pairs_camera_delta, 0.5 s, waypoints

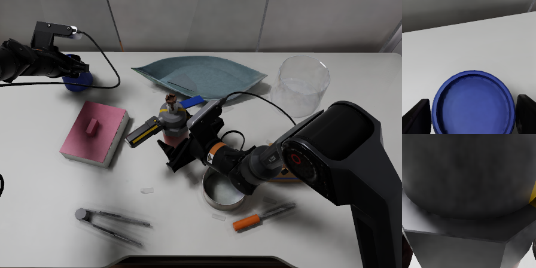R -58 -6 748, -67 -37 64, 68 -64 35, 89. L -341 -179 819, 10 -17 98, 99 14 -7, 60. Camera 706, 0 -48 -88

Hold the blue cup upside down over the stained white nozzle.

R: position x=+49 y=+18 z=-51 rotation rx=-1.3 ry=-0.1 rz=+1.0 grip=-40 | L: position x=+61 y=-20 z=-127 rotation rx=+0.3 ry=+2.6 rz=+4.3 grip=-10
